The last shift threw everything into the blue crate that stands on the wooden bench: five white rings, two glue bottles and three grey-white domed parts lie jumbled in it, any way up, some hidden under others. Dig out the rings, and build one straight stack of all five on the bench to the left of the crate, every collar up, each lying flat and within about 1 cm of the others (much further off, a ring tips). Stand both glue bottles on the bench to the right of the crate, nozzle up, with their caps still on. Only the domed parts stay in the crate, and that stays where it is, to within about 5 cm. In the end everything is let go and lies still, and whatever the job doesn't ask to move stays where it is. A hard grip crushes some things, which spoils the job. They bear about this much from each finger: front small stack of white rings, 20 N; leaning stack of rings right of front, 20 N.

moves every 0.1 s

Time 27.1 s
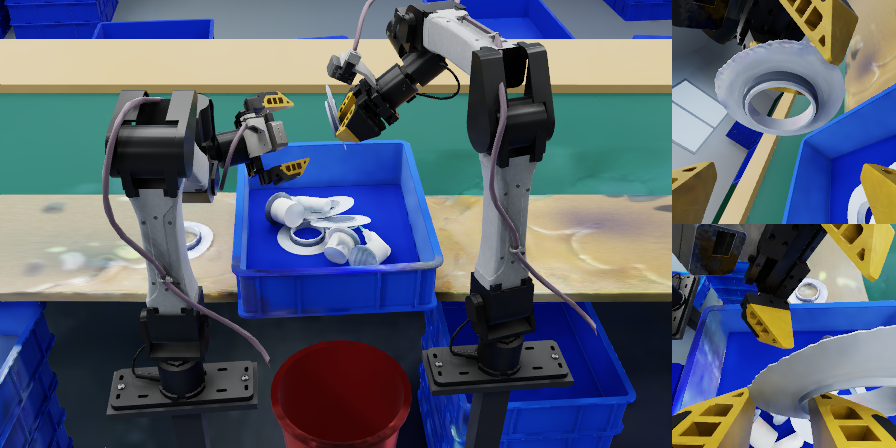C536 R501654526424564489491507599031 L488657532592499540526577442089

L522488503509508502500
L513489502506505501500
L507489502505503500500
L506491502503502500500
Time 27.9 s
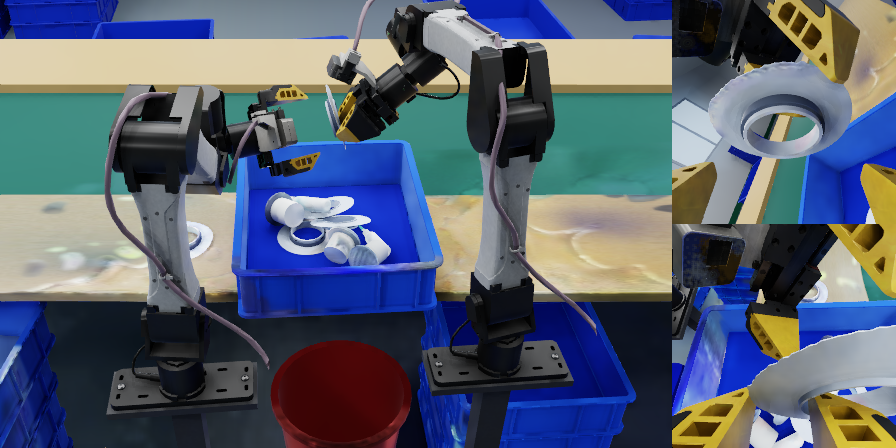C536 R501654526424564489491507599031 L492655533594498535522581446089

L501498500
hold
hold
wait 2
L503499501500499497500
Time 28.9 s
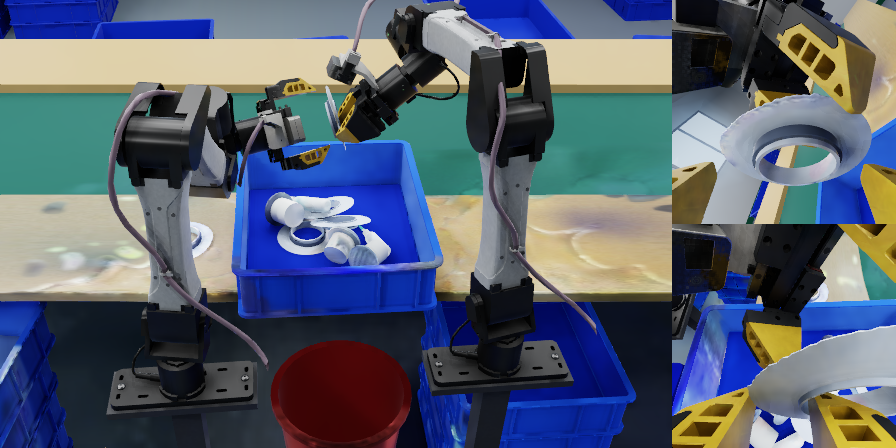C536 R501655526424565489491507599031 L496651533594490532526583451089

L510510508490495495500
L507508508492495497500
L506506508495496498500
L505504508496496499500
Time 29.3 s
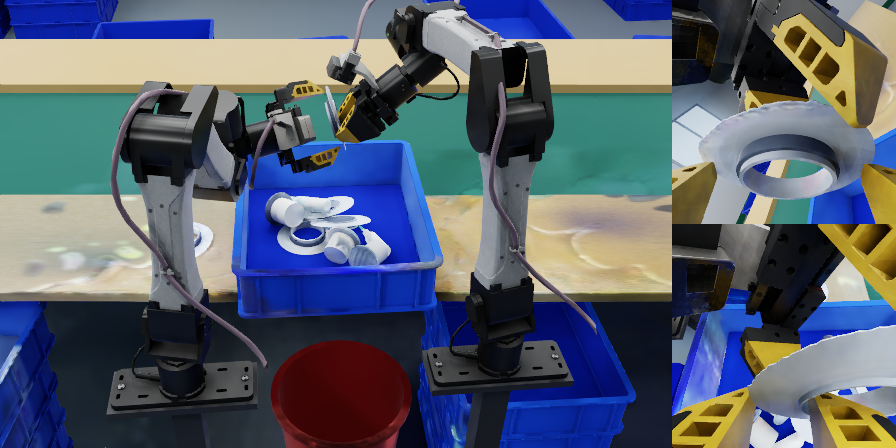C536 R501655526424565489491507599031 L499652533593490534528581448089

L505503508497497499500
L503501507498497499495
L502501507499497499495
L501502506499497499495
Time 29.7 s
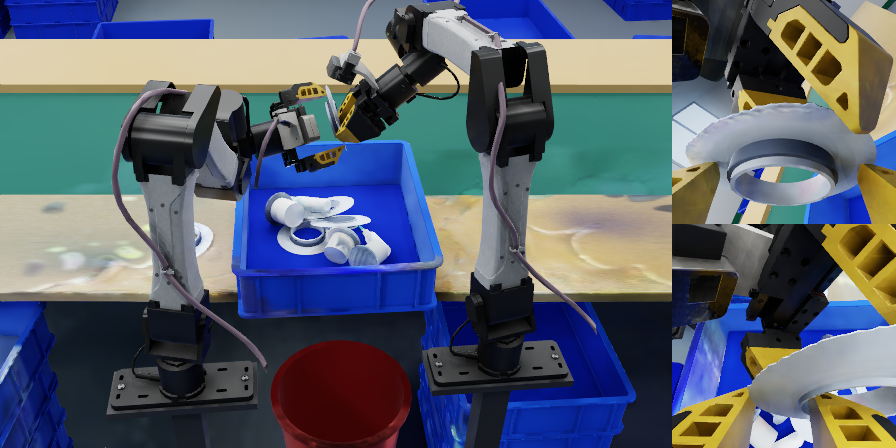C536 R501655526425565489491507599031 L501653534594490534528579446084

L500501506499497499495
L500500506499496499495
L499500506499497499500
L499499506500497499500
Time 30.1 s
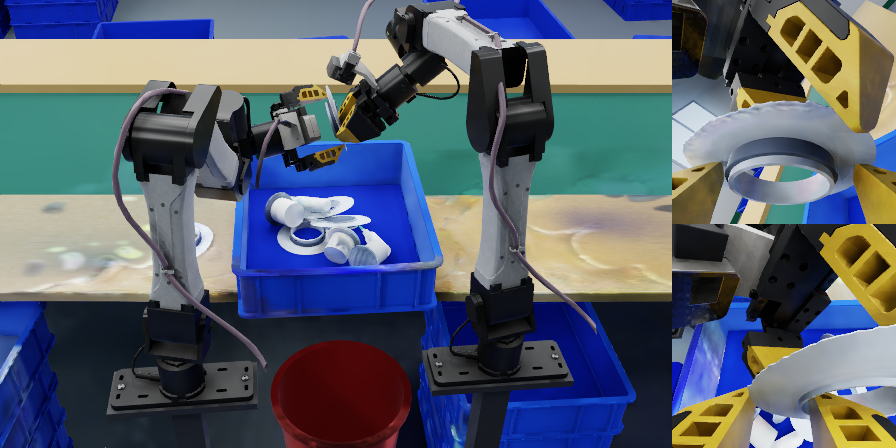C536 R501655526425565489491507599031 L501653534593490534528579446079

L499500505500497499500
L499499504500497499500
L499499503
L499499502
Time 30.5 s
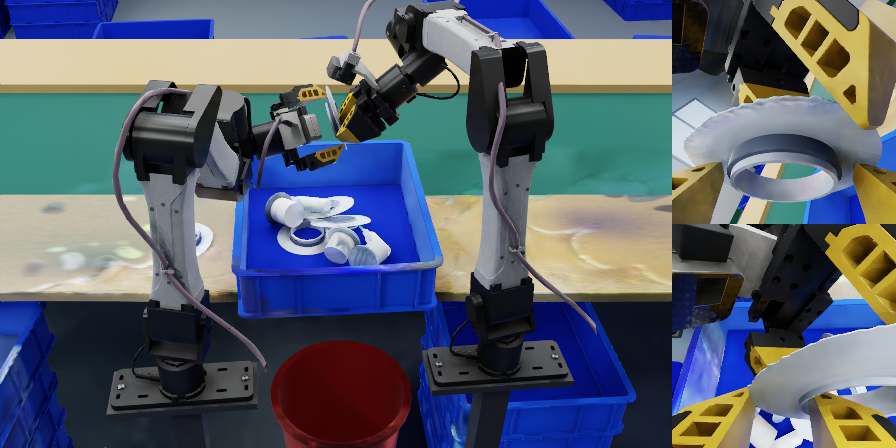C536 R502655526425565489491507599031 L501654535593490536529579446079

hold
hold
hold
hold
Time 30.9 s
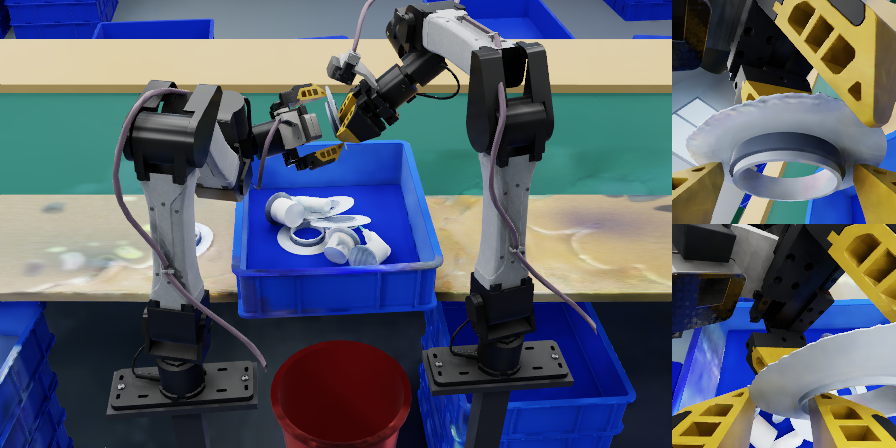C536 R501655526425565489491507599031 L501653536592490537530579446079

L500500500499500500495
L500500500499500500495
L500499499500500500495
L500500499500500500495
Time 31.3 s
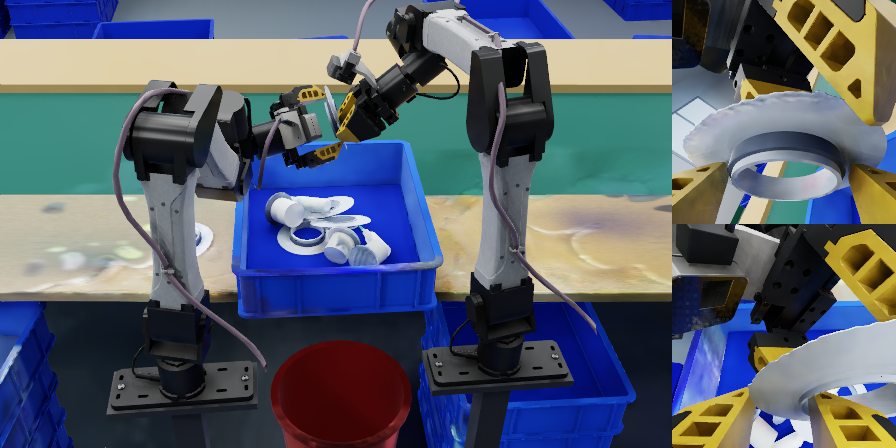C536 R501655526425565489491507599031 L501653536592490537530579446074

L500500499500500500495
L501500498500501500495
L501500498500501500495
L501500497500502500495
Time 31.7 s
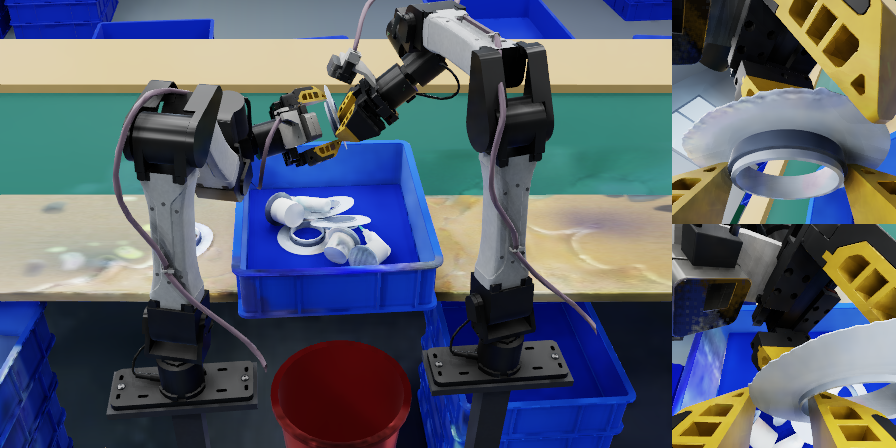C536 R501654526424564489491507599031 L501653536592490538531579446067

L501500498
R501502500 L501500498
R501502500 L501500498
R501502500
R501502500
R501502500
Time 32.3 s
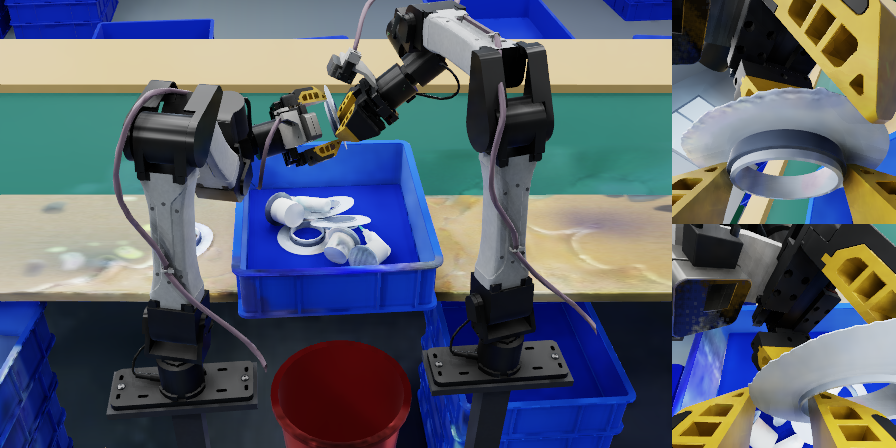C536 R501654526424564489491507599031 L501653536592489538531578446066

R501502500
R501502500
R501502500
hold
R501502500
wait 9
R501501500500501499514 L500500500500500500495
R501501500500500499514 L500499500500500500508
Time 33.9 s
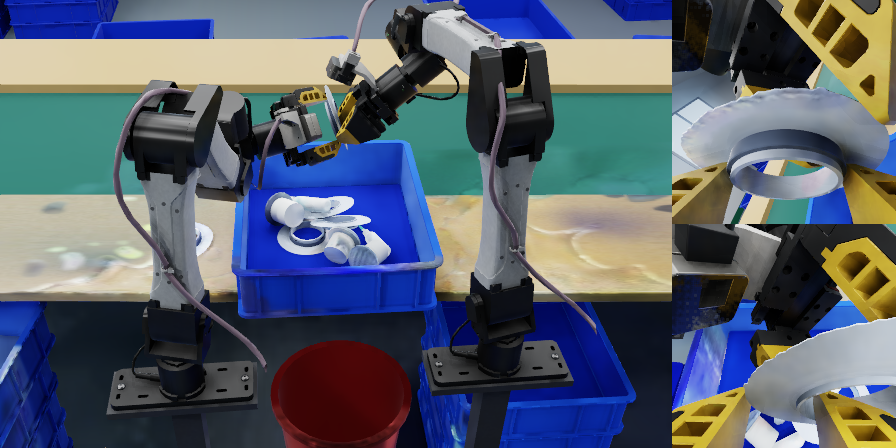C536 R501655526425565488491507599041 L501653536592489536530579446066

R501499500500500500507
R500496501 L498500503
R502494501 L494501502
R505491501 L491502501
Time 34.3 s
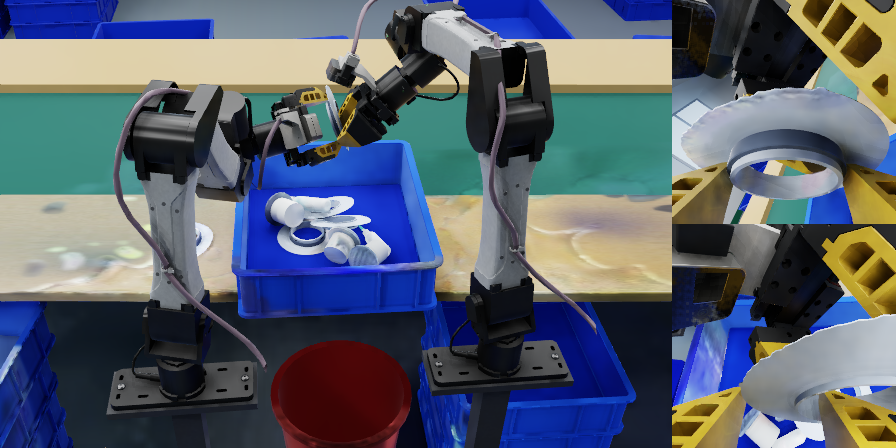C536 R502656525426566488491509599044 L502653535593489536530579446066

R511486503 L481505499495497500500
R516479506502500503500 L471509498490496500500
R514488515503504500500 L457513498477491498500
R507500520504507497500 L452515497466488496500
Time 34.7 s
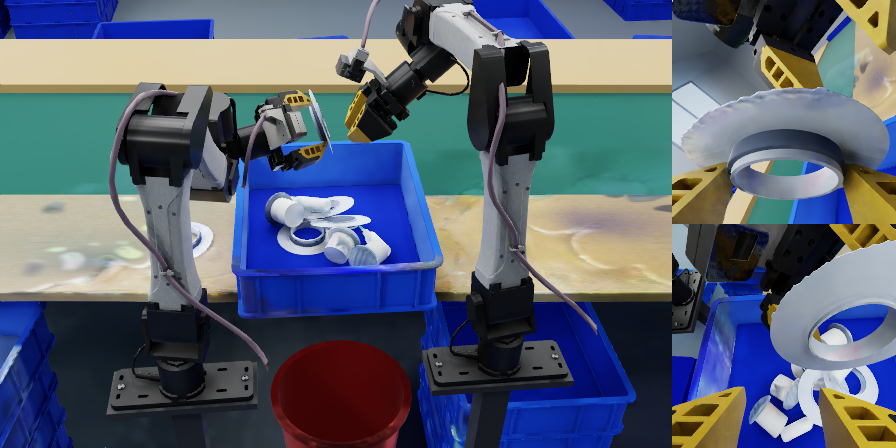C536 R506654524427567486492512599045 L495655536591493540532573439066

R498518523501515489500 L455513494461487494500
R495532523496523481500 L458511494461486493500
R493542517489530475500 L462511495462485492500
R494543515487535471500 L463511496463483492500
